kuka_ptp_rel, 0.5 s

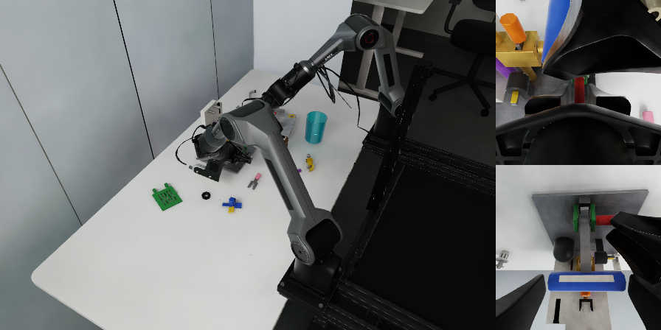R joints 46 117 -71 -54 31 -95, 397 -41 118, 61 3 -79, -5 100 1, 89. L joints -18 136 -79 -74 44 -54, 388 4 47, 5 -72 -70, -100 -5 -1, 22. Camera -106 758 851, 37 -63 -69, -86 -51 0

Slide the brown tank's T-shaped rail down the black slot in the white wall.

R: PTP_REL {A1 -0.56, A2 -10.30, A3 6.64, A4 0.67, A5 -1.56, A6 8.99}
R: GRIP(88.3)
L: PTP_REL {A1 8.07, A2 -7.61, A3 8.38, A4 4.40, A5 4.12, A6 3.81}
L: GRIP(21.0)
